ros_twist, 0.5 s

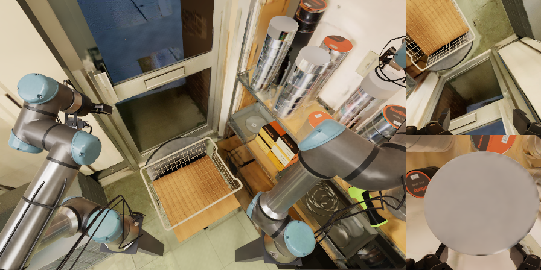R 586 -728 391, 22 -30 -93, 81 59 0, 87. L 369 427 314, 47 1 -88, -3 100 0, 88. Camera -119 11 966, 54 1 -84, 6 -100 2

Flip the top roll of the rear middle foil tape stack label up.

right_twist: {linear: {x: -0.003, y: 0.003, z: 0.065}, angular: {x: -0.02, y: -0.05, z: -0.05}}
right_gripper: {position: 0.087}
left_twist: {linear: {x: 0.000, y: 0.000, z: 0.000}, angular: {x: 0.00, y: 0.00, z: 0.00}}
left_gripper: {position: 0.088}
